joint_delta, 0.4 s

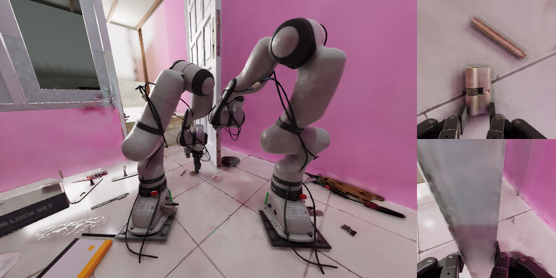R joints 4 -18 40 -158 36 195 -13, 463 -5 324, 73 30 -62, 37 -93 -1, 39. L joints 96 -29 -129 -148 -50 154 -100, 375 157 15, -3 8 -100, 93 37 0, 33. Camera -532 -1 537, 96 7 -28, 6 -100 -2

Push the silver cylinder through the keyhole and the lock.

R509489496489501498502461 L437532576484557481461467
